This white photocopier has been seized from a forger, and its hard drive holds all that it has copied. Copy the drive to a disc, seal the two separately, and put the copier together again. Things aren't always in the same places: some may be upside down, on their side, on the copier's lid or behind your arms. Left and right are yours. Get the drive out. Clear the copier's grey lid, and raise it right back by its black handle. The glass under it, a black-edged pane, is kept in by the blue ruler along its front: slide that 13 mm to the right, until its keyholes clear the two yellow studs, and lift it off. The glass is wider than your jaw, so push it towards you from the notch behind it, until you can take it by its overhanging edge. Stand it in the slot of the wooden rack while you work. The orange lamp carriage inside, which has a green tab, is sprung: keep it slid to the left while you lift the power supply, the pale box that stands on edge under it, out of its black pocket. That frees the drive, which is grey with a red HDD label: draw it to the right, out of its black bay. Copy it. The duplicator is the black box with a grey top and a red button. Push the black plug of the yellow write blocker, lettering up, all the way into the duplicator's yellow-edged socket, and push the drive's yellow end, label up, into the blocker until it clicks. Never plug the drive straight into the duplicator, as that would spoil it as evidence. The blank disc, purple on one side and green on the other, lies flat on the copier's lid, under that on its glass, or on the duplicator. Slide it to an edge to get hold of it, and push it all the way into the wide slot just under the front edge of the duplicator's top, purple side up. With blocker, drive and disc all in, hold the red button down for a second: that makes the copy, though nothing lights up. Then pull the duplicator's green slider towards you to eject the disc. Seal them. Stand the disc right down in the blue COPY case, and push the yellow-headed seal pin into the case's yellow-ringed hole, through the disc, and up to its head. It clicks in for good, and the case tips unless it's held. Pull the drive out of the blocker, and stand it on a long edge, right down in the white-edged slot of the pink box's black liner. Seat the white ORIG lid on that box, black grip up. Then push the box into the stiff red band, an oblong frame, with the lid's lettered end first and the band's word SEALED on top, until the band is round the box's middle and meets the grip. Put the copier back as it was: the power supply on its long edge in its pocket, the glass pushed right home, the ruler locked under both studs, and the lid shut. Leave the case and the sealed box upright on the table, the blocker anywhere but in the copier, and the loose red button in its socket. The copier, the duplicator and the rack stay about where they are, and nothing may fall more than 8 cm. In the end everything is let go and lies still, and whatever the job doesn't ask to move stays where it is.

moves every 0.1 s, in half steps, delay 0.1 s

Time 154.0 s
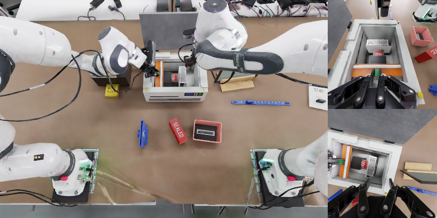C571 R536686371501600503598499519061e610576285 L488707376552585500499501400015e387584310

R437560520494522502500
R447556519494520502500
R453550518496516501500
R460544513496512501500
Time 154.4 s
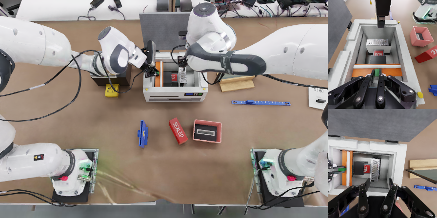C571 R530691373501600503600499507061e604580287 L488707376552585500499501400015e387584310

R462542511494510502500
R463542510494510502500
R463544510494510502500
R463546510494510502500
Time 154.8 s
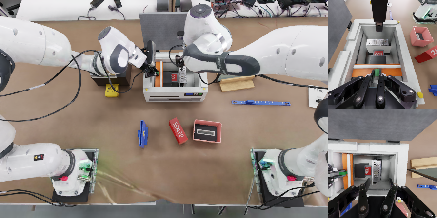C571 R528693374501600503600499502061e602582288 L488707376553585500499501400015e387584310

R465544508494508502500
R469540507494506502500
R473536506494502502500
R474534505
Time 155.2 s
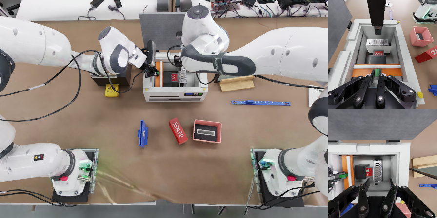C571 R527694374501600503600499499061e600583289 L488707376553585500499501400015e387584310

R476532505
R476532505
R481532505
R489526505
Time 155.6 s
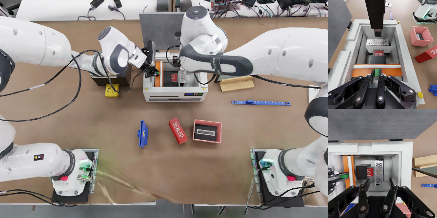C571 R525696374500600502600500498061e599584290 L488707376553585500499501400015e387584310

R495518505
R501506504
R504496501
R508490498
